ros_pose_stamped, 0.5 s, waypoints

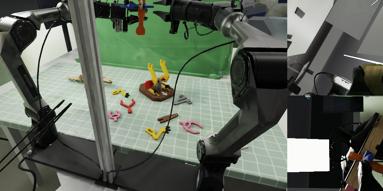R 272 -54 451, 45 89 1, 2 0 -100, 23. L 346 18 414, 40 -91 -13, 48 9 88, 24. Camera -390 -207 531, 81 25 -54, 29 -96 0
right_pose: {position: {x: 0.2723, y: -0.0542, z: 0.4512}, orientation: {x: -0.685, y: 0.156, z: -0.171, w: 0.690}}
right_gripper: {position: 0.0225}
left_pose: {position: {x: 0.3462, y: 0.0179, z: 0.4142}, orientation: {x: 0.675, y: 0.329, z: -0.023, w: 0.660}}
left_gripper: {position: 0.0239}

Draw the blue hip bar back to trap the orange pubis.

right_pose: {position: {x: 0.2858, y: -0.0280, z: 0.4512}, orientation: {x: -0.690, y: 0.146, z: -0.181, w: 0.685}}
right_gripper: {position: 0.0226}
left_pose: {position: {x: 0.3461, y: 0.0179, z: 0.4139}, orientation: {x: 0.675, y: 0.330, z: -0.023, w: 0.659}}
left_gripper: {position: 0.0000}
